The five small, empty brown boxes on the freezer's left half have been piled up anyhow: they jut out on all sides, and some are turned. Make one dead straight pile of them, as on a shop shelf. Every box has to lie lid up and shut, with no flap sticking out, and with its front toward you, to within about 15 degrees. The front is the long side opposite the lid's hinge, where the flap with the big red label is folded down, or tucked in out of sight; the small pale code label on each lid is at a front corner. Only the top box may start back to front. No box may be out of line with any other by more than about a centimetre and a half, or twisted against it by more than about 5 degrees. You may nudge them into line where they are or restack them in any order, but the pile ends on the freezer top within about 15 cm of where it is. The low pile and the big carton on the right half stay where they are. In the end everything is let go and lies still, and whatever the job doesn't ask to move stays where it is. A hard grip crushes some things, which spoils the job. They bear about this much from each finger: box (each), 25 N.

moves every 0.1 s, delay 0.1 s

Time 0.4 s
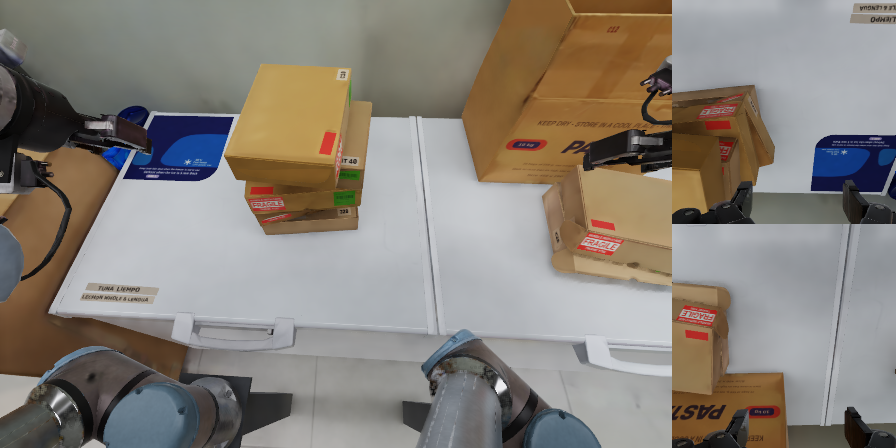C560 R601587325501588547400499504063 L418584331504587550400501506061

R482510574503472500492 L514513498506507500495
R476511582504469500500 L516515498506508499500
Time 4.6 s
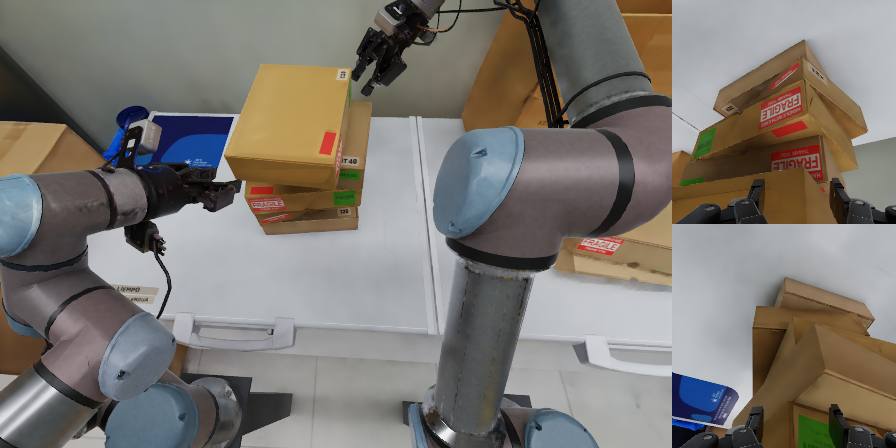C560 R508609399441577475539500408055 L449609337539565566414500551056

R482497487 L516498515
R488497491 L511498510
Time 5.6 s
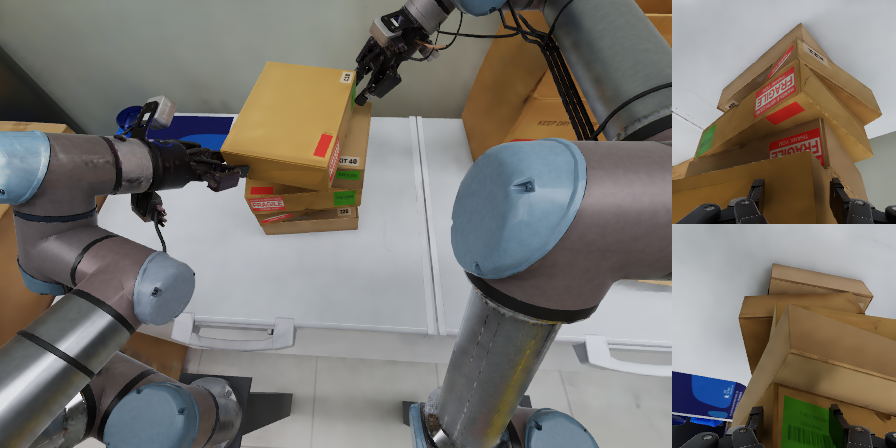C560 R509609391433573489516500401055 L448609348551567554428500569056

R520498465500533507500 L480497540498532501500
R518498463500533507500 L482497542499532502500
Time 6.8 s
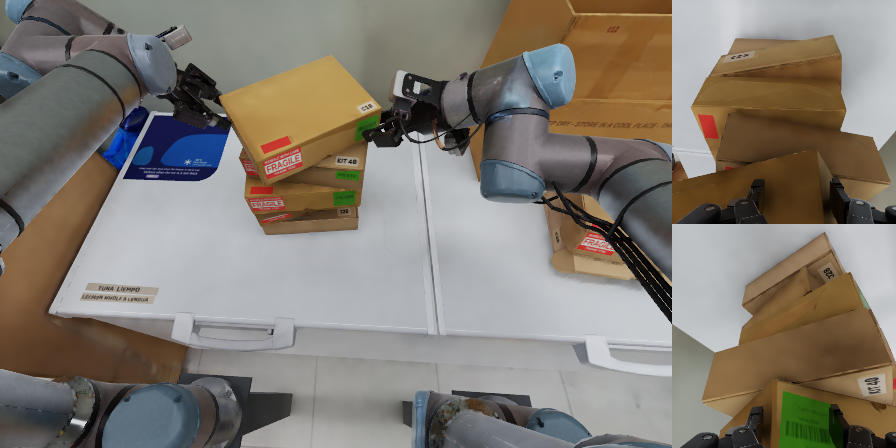C560 R515608366437562547441500419055 L443608379569572501498500600056

R488498464506533506500 L516499545500533503500
R485497465506533506500 L518499544501533503500
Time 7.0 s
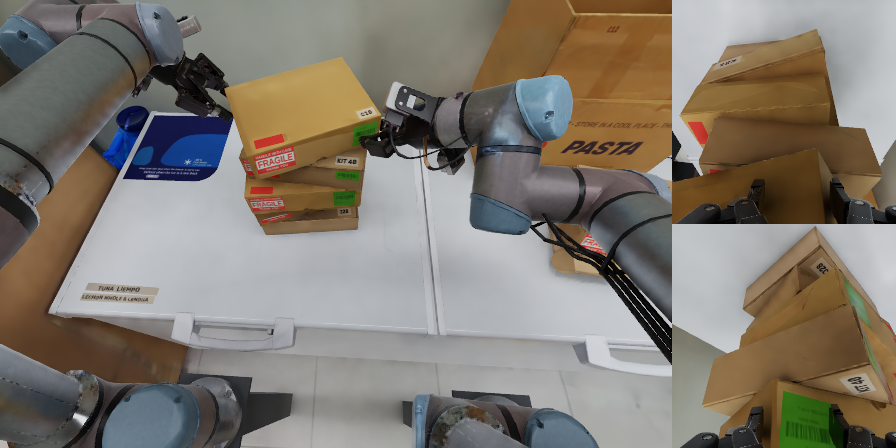C560 R514608362442559556431500428055 L444608385567573492512500599056

R483497467506533505500 L521499542501533503500
R481497469507533505500 L524499541501533503500
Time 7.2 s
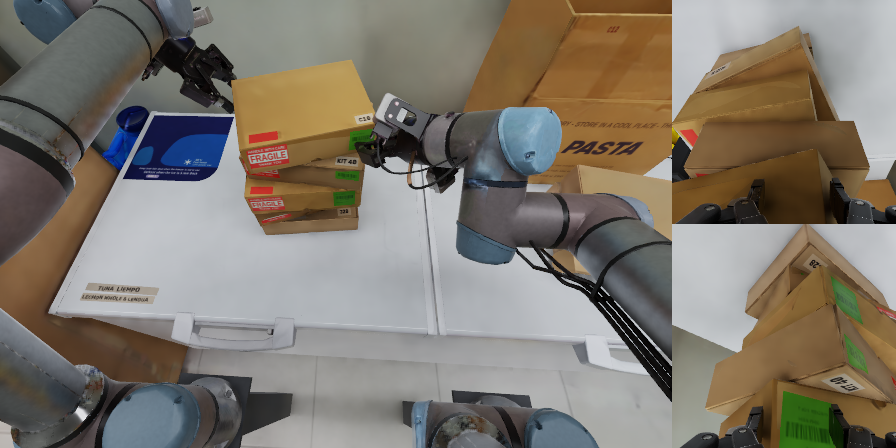C560 R512609357452557567419501441055 L447608392564575481528500596056

R481496472507530505500 L524499536501530503500
R482496476506527504500 L524499532501527502500
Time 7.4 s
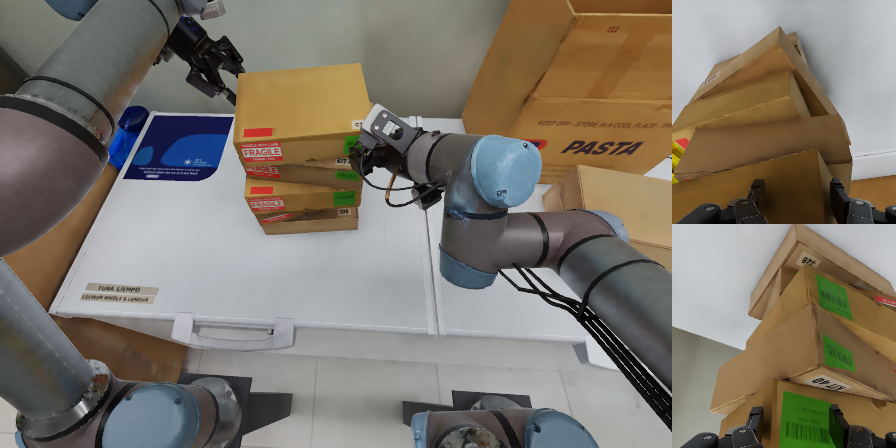C560 R510609354458555572414501450055 L449608396561575475538500593056

R486496481505520503500 L519500523501521502500
R490498487504514502500 L514500516501515501500
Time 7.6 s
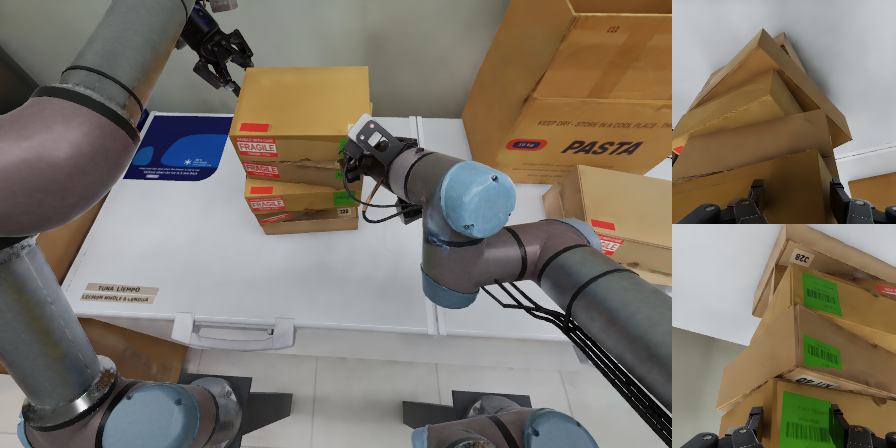C560 R508608352466552578409501459055 L452607399557576469548500588056

R494499492502509502500 L509500509500509501500
R497500495502505501500 L505500505500505501500
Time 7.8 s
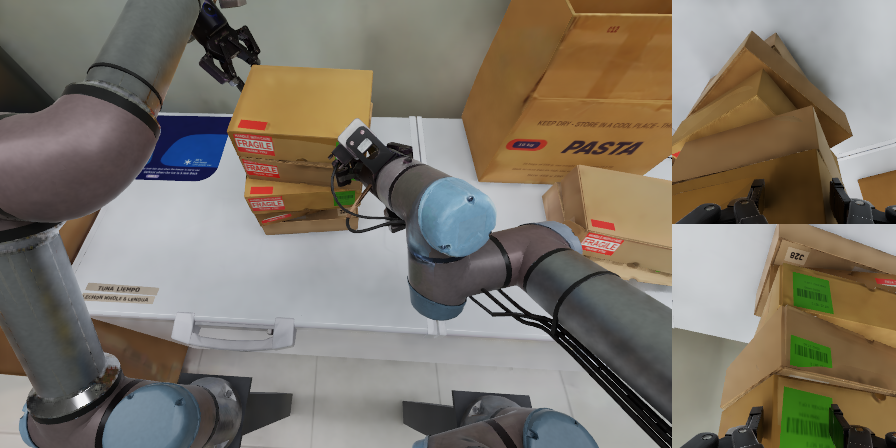C560 R507608350470551580407501464055 L453607401555576466553500585056

R498500497 L503500502
R499500498
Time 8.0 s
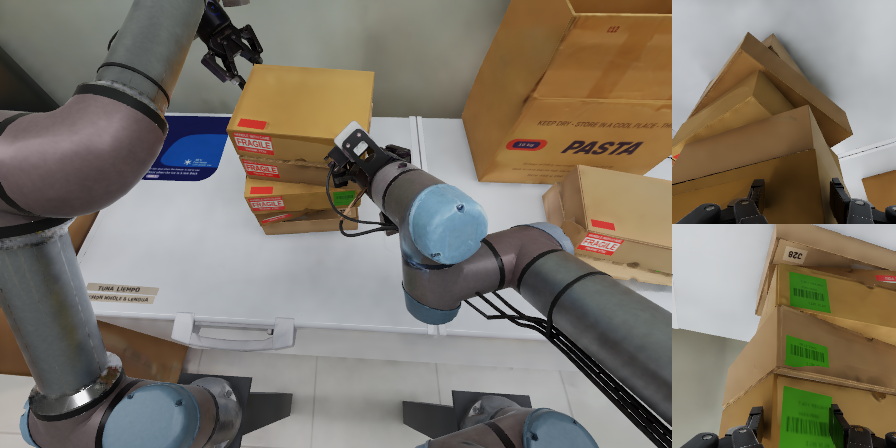C560 R507608350471550581406500466055 L454607402554576465554500584056

hold
hold
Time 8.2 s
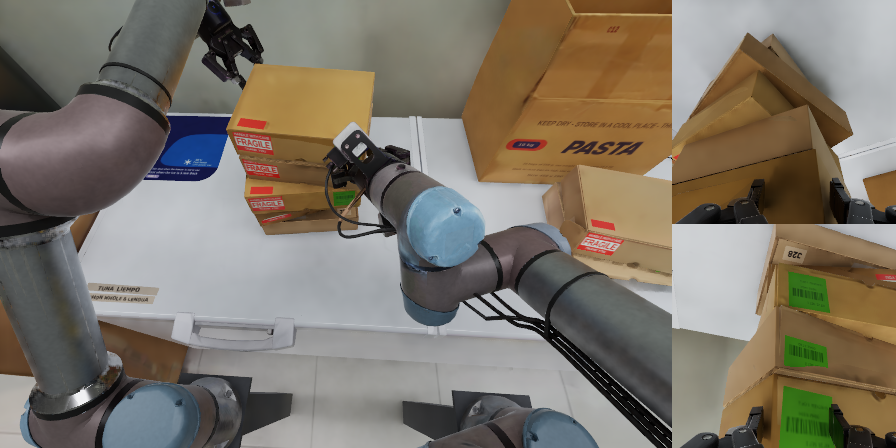C560 R507608350471550582406501466055 L454607402554577465554501584056

hold
hold
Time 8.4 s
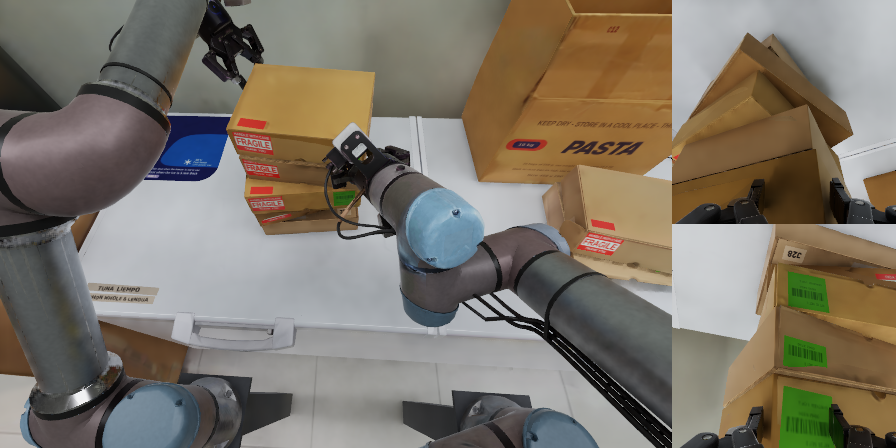C560 R507608349471550582406500467055 L454607402554577465555501584056

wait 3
R502500498 L498500502
R503500496 L497500504
R509505488499498500500 L491505511500501499500
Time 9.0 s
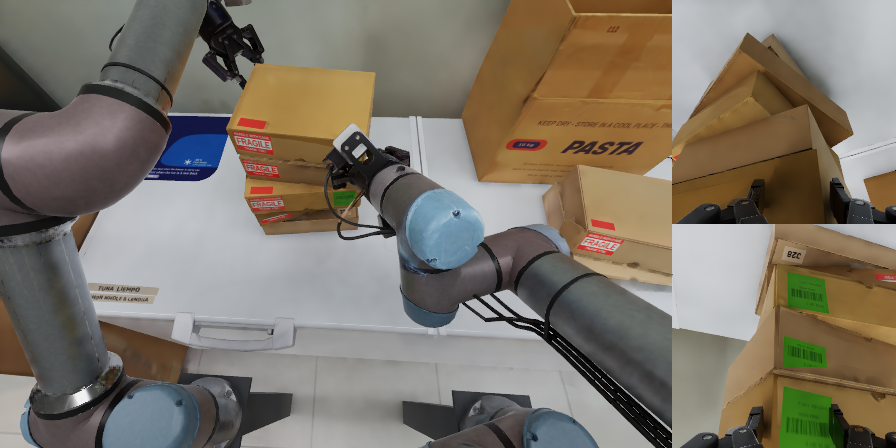C560 R507608349471550582406500466055 L454607402553577464555501584056

R514510480498496499500 L484510518499501498500
R517523480496490499500 L483523519497503496500
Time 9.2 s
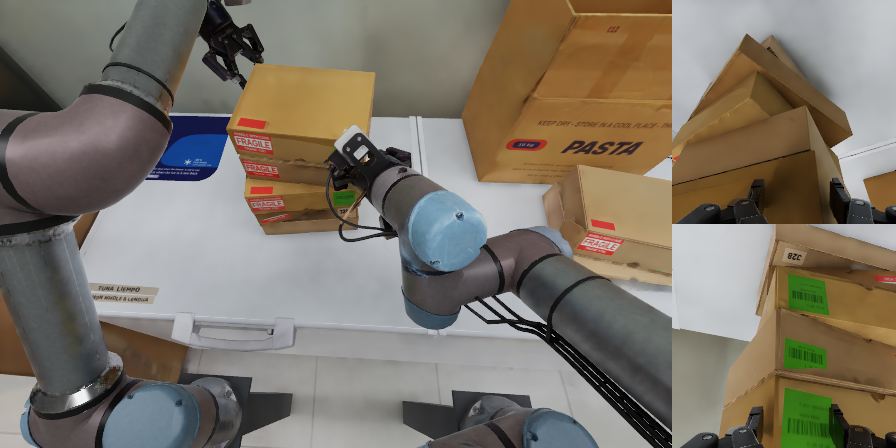C560 R508608348470550581406500466055 L453608403554576464555500584056

R519534482495485498500 L484536518496505493500
R515543491494481497500 L491545510494506492500
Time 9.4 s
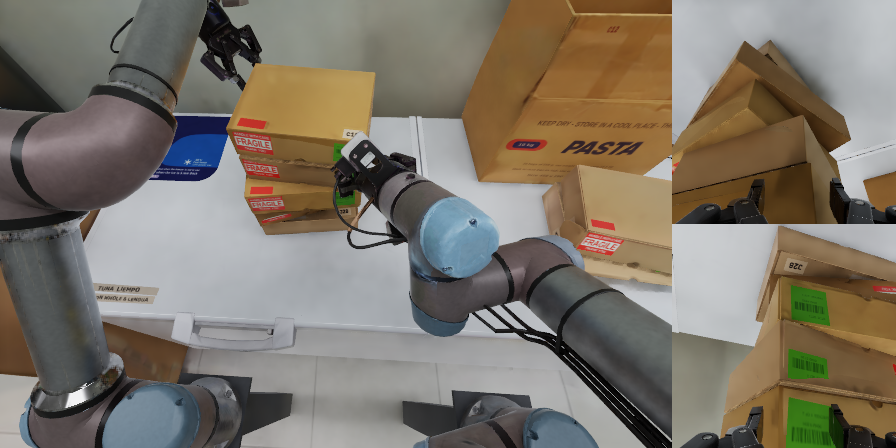C560 R510611345467552579408500462055 L451611406554575463556501583056

R511549498493478497500 L498551503494507491500
R503545509494480497500 L506546493494506492500
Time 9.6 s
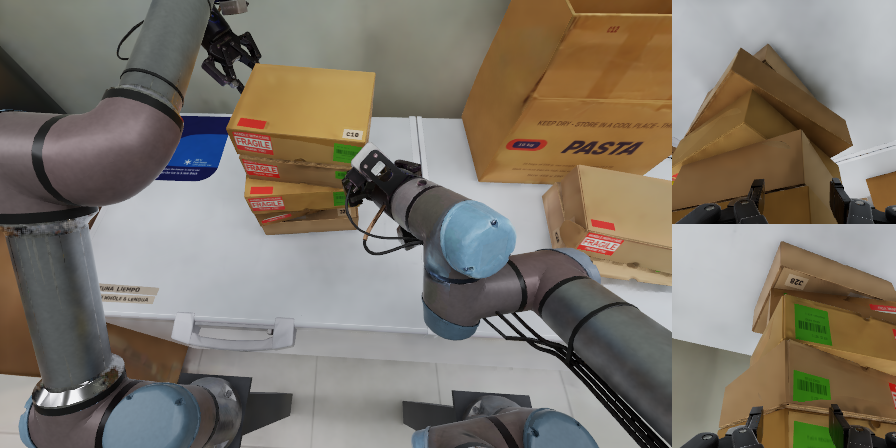C560 R512616344462554575411501454055 L450617407556572459559500581056

R496541517494482497500 L512540486495505493500
R492529520496488498500 L515529482496503495500
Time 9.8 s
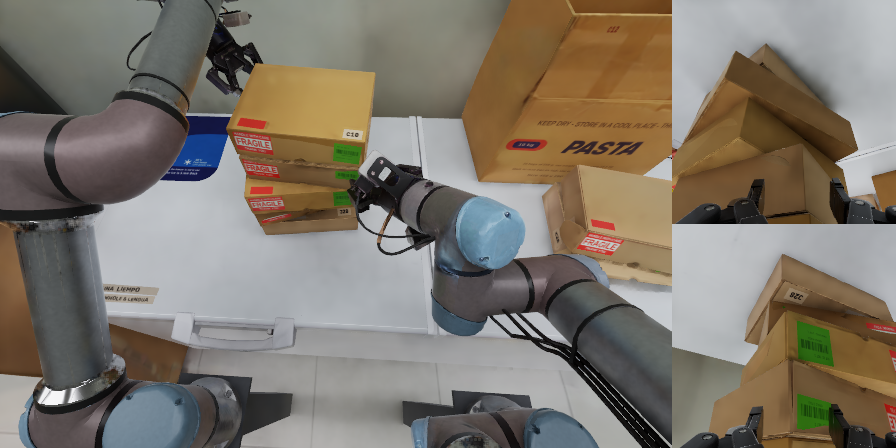C560 R512622345456557569416500446055 L451622406557569456561500580056

R489519521497492499500 L516519481498502497500
R491510517499496499500 L513508485
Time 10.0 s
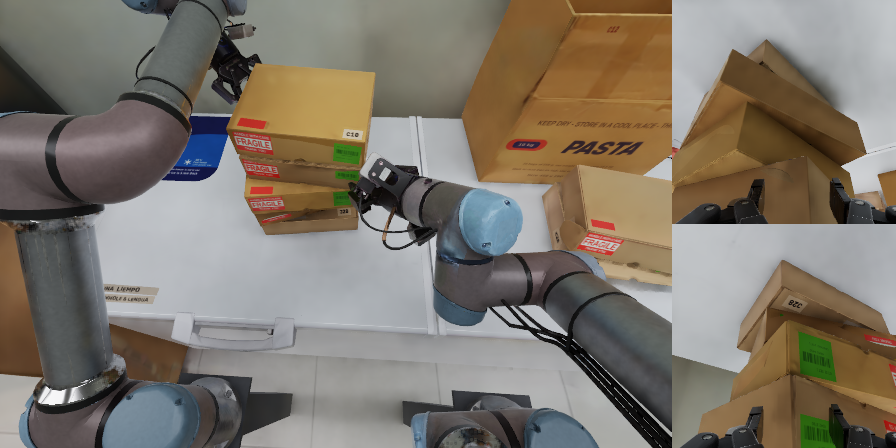C560 R511626348453559566418500442055 L453626404558567454562501579056

R493504513 L509503489
R495501508500498500500 L504500491500499499500
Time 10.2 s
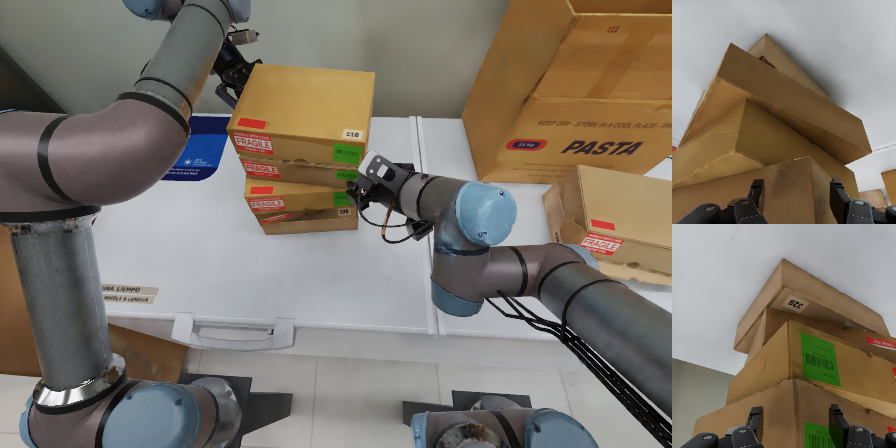C560 R510627350452559565419500441055 L454627402558567454562500578056

R497500505501498500500 L500498492499498498500
R497498503502494501500 L492497486497494496500
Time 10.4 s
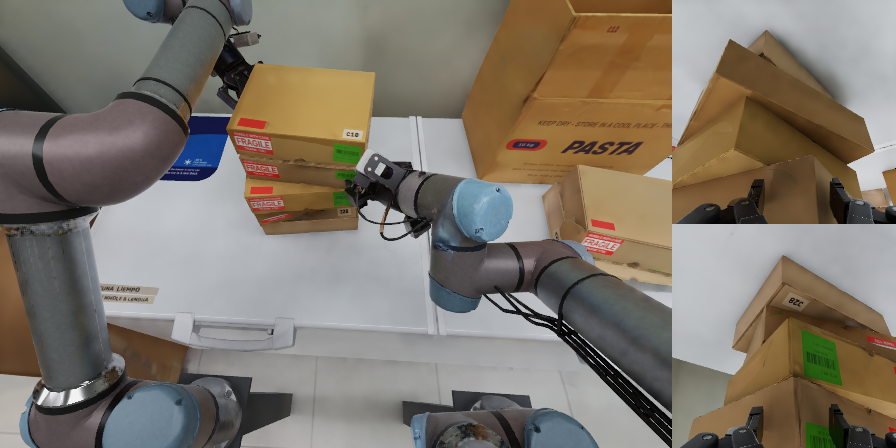C560 R509627350452559565420500440055 L455627401558567454562500579056

R498497502503490502500 L484495479495490493500
R497496502505486504500 L476494471493486490500
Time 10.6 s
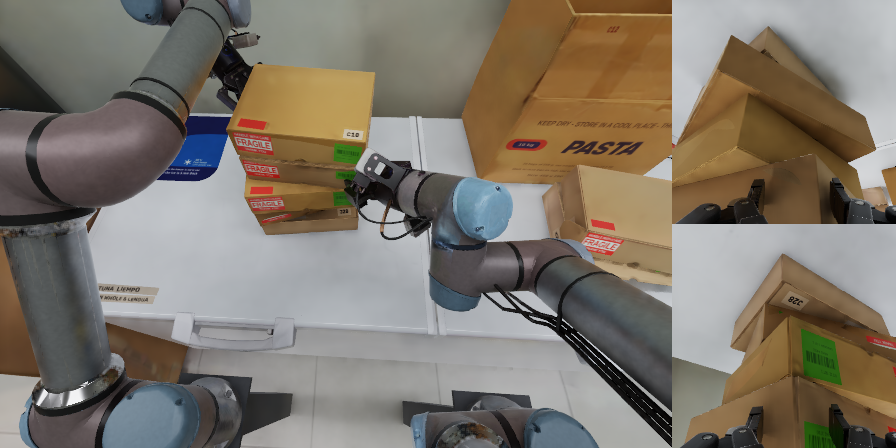C560 R509626351450558564421500438055 L454627399561565454560500580056

R497495502506483505500 L472493465492483488500
R497496502505483505500 L472494465493483487500
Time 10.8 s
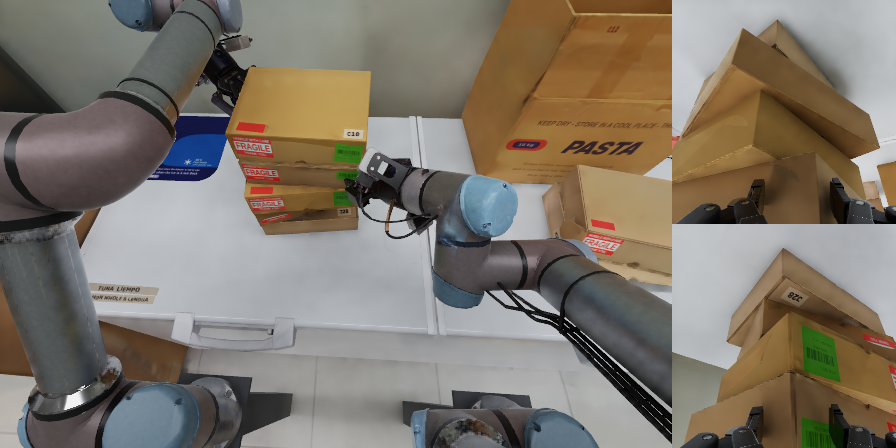C560 R508626351445556562425500434055 L451627396566561456555501583056

R497496502505484505500 L474494466493483488500
R497497502504487504500 L480495474495487490500
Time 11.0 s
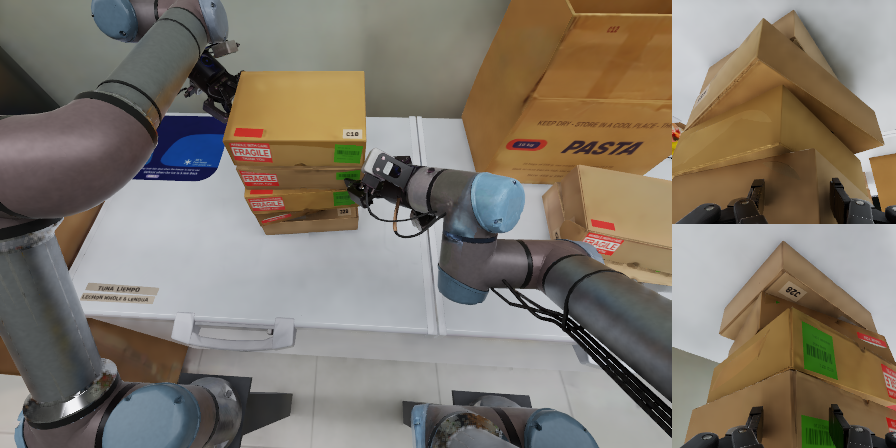C560 R508625351439553559430500428055 L448626391572556459549500587056

R498498501503491503500 L485496480497490493500
R499498502502494502500 L491497488498494496500
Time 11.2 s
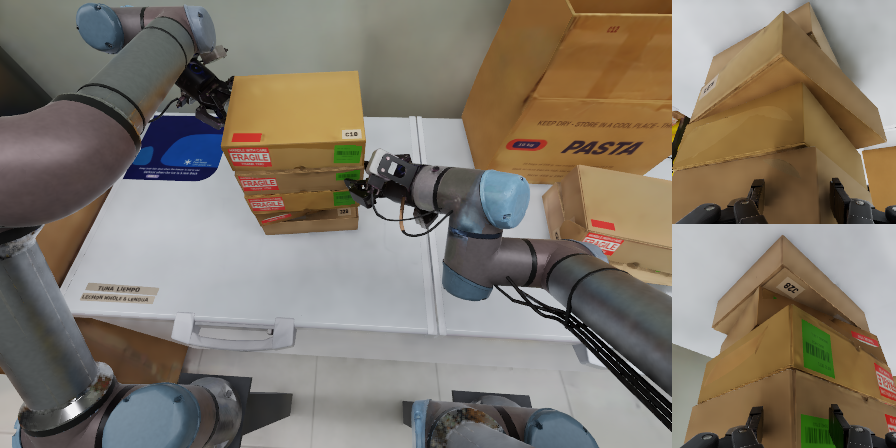C560 R508625351435551557434500425055 L445626388577552462544501590056

R499499501501497501500 L495497493499497497500
L497498496
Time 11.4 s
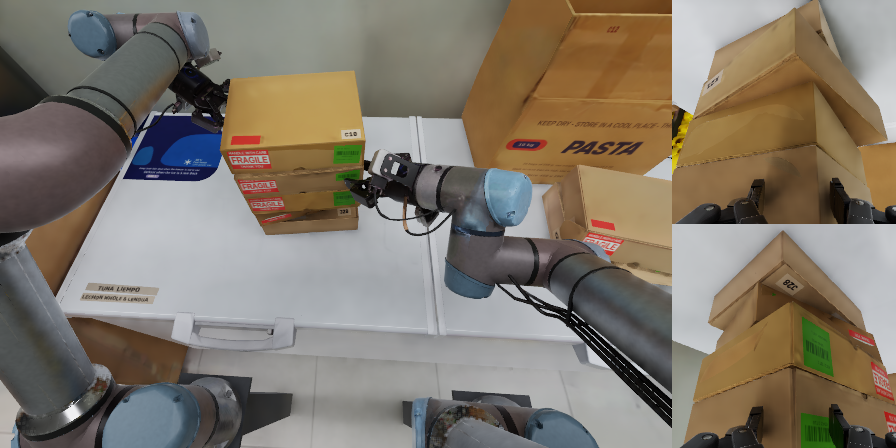C560 R507625351434550556436500423055 L444626387578550463542501591056

L498498498
L499498499
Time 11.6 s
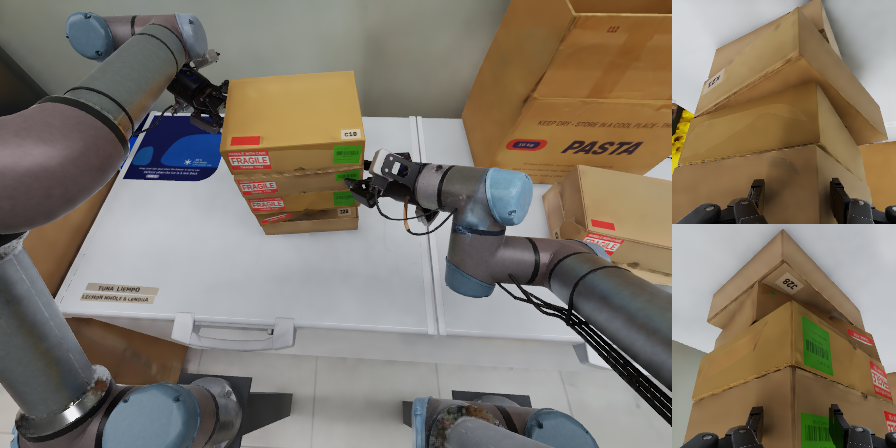C560 R507625351433550555436500423055 L444625387579550463542500591056

L499498499
hold
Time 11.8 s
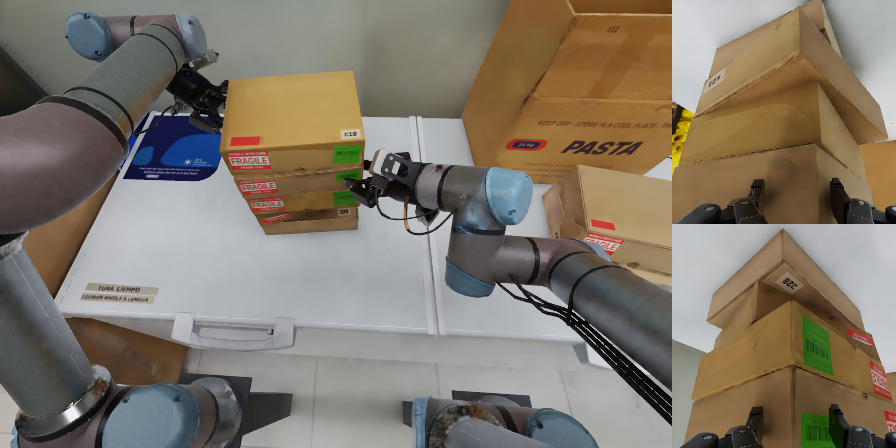C560 R507625351433550555436500423055 L444625387579549463542500591056

hold
hold
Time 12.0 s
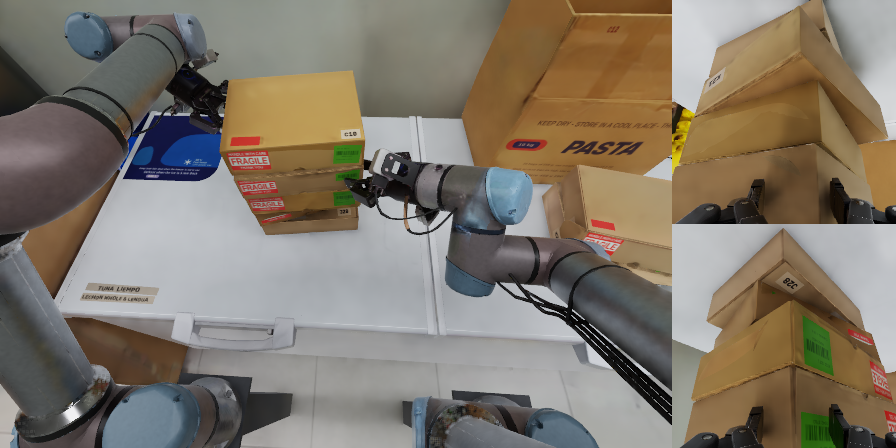C560 R507625351433550555436500423055 L444625386579549464542500591056

hold
hold
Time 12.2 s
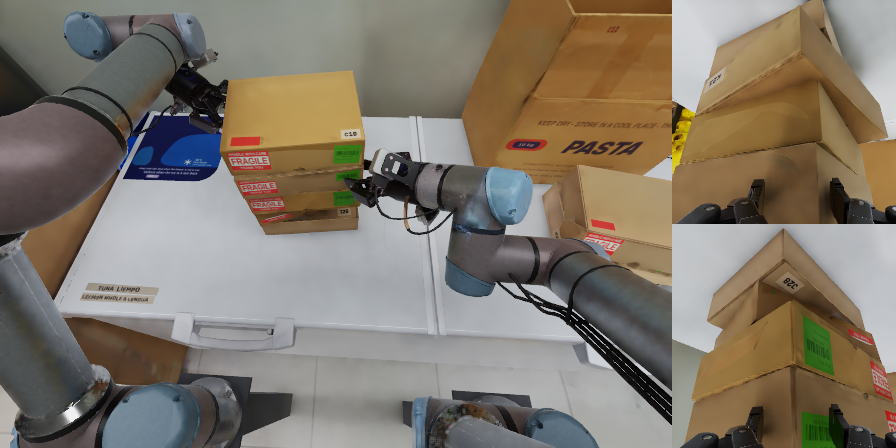C560 R507625351434550555436500423055 L444625386579549464542500591056

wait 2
R502500498 L498501502
R504500497 L496501503
R512505491 L489506509500499500500
R519510485499500499500 L481512515500498499500
R521524484497500497500 L480527517498496497500
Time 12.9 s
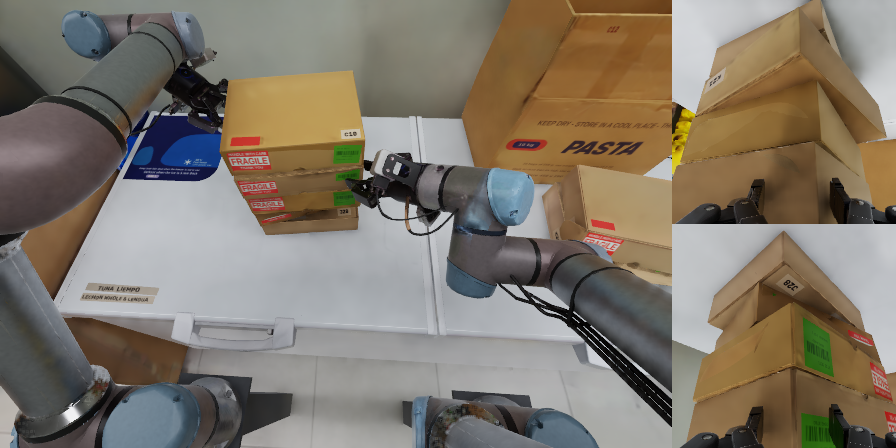C560 R509625350434550555436500423055 L442625387579549464541500591056

R521537484496501496500 L480539517498494495500
R514547490495501495500 L488548512497493494500
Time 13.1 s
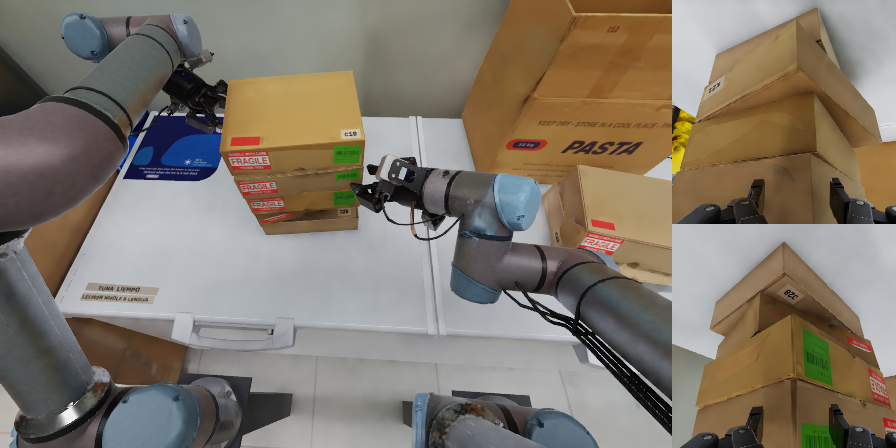C560 R512628348434552555436500423055 L440628390580548465540500592056

R507554496495501494500 L496555507497492493500
R497550504495501494500 L507551498497493493500
